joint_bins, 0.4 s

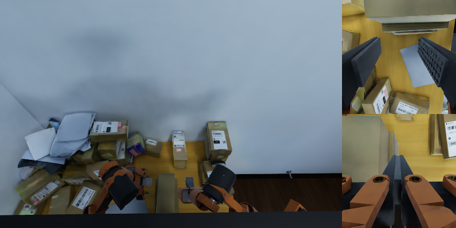R joints 119 -92 -140 -112 9 115 54, 272 -63 326, 36 8 -93, 3 -100 -7, 0. L joints -80 -105 152 -124 23 116 45, 293 99 325, 20 -17 -97, -98 2 -20, 48. Torso joints 223. Base. Camera 59 1 1043, 66 -1 -75, -1 -100 0

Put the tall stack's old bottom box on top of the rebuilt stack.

128 128 128 128 129 128 128 176 133 122 124 128 135 127 136 255 128 128 128 128
